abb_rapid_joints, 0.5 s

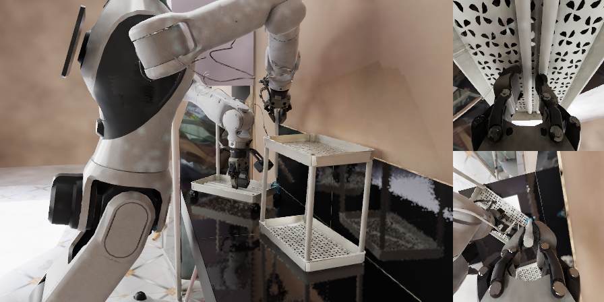R joints -149 81 147 -85 25 -5 33, 461 106 295, 20 53 -82, 94 -34 0, 11. L joints 21 -51 5 -97 24 5 -69, 338 161 48, -1 0 -100, -84 -54 1, 22. Camera -169 -1154 448, 33 93 -19, 94 -33 0
T_ROB_R: MoveAbsJ [-148.6,80.9,147.3,-84.6,24.7,-5.3,33.4], vmax, fine, tool0;
T_ROB_R: g_MoveTo 10.7;
T_ROB_L: MoveAbsJ [20.9,-51.3,5.3,-97.3,24.0,5.1,-68.8], vmax, fine, tool0;
T_ROB_L: g_MoveTo 21.8;

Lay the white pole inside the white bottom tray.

T_ROB_R: MoveAbsJ [-148.1,80.5,147.5,-84.9,25.0,-5.2,33.7], vmax, fine, tool0;
T_ROB_R: g_MoveTo 0.0;
T_ROB_L: MoveAbsJ [17.3,-41.0,3.9,-111.7,23.2,9.4,-63.6], vmax, fine, tool0;
T_ROB_L: g_MoveTo 22.4;
